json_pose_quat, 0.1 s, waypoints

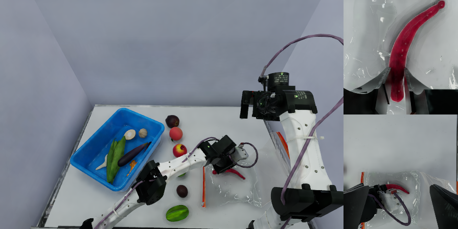R 391 -321 327, 65 -5 -76, -8 -100 -1, 89. L 300 -240 32, 13 -58 -81, -96 -27 3, 20. Camera -81 -7 864, 66 2 -75, 2 -100 -1
{"right": {"position": [0.391, -0.321, 0.327], "rotation": [0.010, 0.937, -0.039, 0.348], "gripper": 0.089}, "left": {"position": [0.300, -0.240, 0.032], "rotation": [0.202, 0.760, -0.571, 0.238], "gripper": 0.020}}

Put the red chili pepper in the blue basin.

{"right": {"position": [0.391, -0.321, 0.326], "rotation": [0.012, 0.937, -0.039, 0.348]}, "left": {"position": [0.303, -0.237, 0.071], "rotation": [0.214, 0.751, -0.564, 0.268], "gripper": 0.000}}
